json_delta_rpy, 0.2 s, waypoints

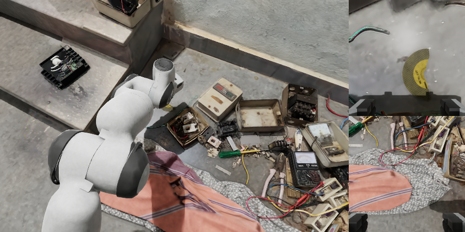R 336 -255 329, 2 -1 -100, 1 -100 1, 78. L 675 399 89, -1 3 -100, 94 -35 -2, 68. Camera 263 118 1000, 37 20 -91, 50 -87 1

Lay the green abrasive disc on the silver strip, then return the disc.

{"left": {"position": {"x": 13.4, "y": 14.7, "z": -33.4}, "rotation": {"roll": -1.4, "pitch": -0.3, "yaw": -2.1}, "grip": 0.89}}
